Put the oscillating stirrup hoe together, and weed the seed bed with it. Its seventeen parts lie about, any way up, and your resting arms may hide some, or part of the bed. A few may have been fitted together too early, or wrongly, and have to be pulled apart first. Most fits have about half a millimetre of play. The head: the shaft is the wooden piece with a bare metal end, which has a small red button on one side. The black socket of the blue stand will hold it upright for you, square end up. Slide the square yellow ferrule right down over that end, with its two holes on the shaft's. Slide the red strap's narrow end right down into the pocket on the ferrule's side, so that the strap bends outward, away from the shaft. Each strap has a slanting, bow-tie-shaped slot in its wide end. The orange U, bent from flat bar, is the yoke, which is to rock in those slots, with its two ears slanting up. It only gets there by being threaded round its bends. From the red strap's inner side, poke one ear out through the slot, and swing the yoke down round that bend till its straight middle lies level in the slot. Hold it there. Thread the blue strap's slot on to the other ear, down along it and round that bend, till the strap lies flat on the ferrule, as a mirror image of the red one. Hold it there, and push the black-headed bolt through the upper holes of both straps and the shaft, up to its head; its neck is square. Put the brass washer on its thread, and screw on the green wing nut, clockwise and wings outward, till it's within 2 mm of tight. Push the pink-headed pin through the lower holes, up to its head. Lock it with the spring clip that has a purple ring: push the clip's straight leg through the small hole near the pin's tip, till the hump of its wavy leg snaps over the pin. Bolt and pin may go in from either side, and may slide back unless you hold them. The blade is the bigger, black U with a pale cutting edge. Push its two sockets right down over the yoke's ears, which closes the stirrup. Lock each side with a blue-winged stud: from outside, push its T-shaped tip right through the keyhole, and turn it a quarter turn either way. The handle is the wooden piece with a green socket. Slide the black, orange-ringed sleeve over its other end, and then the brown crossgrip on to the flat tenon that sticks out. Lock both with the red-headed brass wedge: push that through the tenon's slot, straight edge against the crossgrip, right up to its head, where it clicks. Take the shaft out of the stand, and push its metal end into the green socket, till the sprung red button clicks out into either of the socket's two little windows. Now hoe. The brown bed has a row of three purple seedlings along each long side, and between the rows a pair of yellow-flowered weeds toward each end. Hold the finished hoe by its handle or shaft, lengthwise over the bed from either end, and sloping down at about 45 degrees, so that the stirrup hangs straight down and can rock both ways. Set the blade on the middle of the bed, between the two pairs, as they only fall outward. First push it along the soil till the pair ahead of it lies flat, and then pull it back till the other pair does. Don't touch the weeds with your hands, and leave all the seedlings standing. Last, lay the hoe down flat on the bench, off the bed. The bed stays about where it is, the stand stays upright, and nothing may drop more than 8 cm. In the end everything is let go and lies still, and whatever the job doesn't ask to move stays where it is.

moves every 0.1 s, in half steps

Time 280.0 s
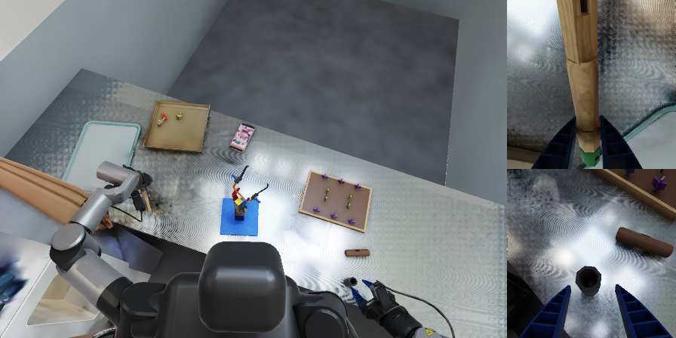C564 R601782265470571564591500542048e580696183 L384789366490596525408500461024e382702287

R483518510500522500500
R489514508500516500500
R493512507500508500500
R495510507
R495510509
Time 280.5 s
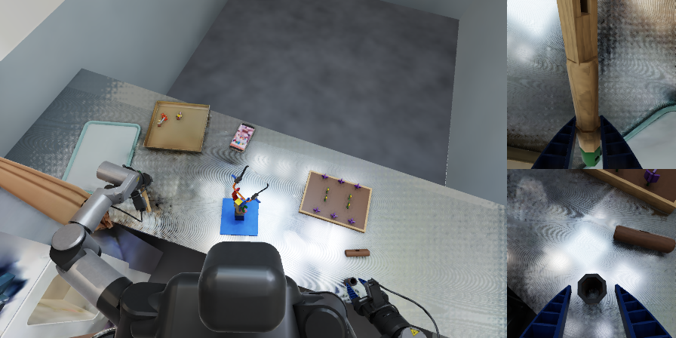C564 R599785267477571567594499533047e576697181 L384789366490596525408500461024e382702287

R495510509
R495510509
R497508508
R499504504
hold
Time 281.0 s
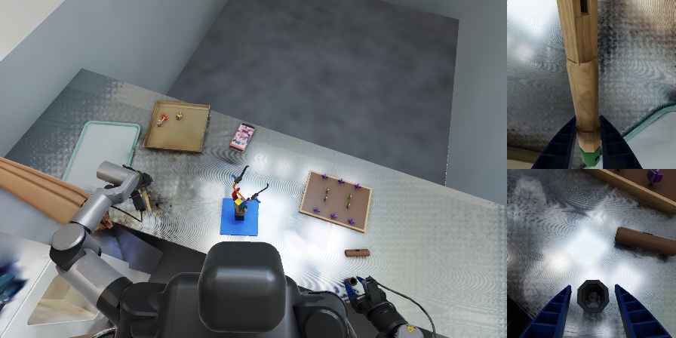C564 R598787269477570567594500534047e577698182 L384789366490596525408500461024e382702287

hold
hold
R500500500498500500460
R500500500500500500460
R500500500500500498468
R500500500500500500472
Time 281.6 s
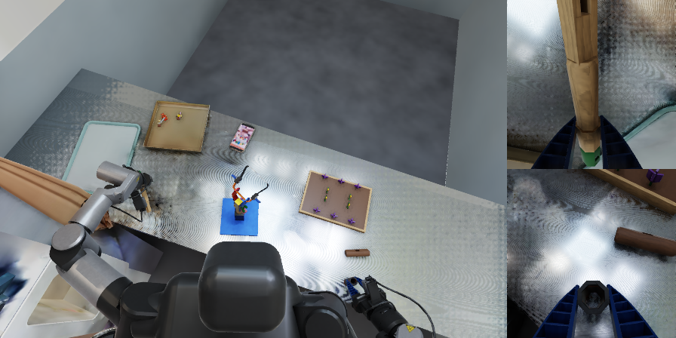C564 R598787269477571567594499533030e577698182 L384789366490596525408500461024e382702287

R500500498500500500472
R500500498500500500472
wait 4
R500488500
R500476498
R500454498
R500438498
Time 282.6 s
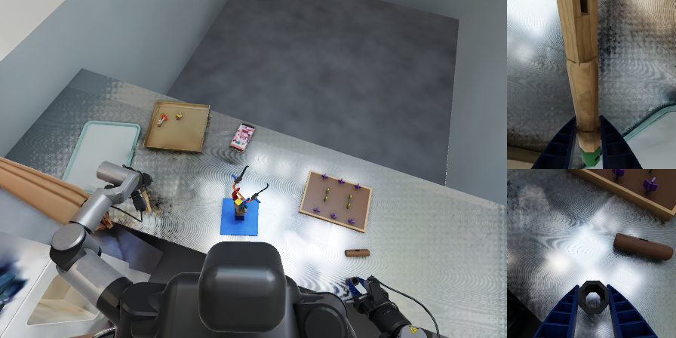C564 R598780269477570567594500533030e576694181 L384789366490596525408500461024e382702287

R502460500
R502488498
hold
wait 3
L518482487495496497490
L537466475489490495490
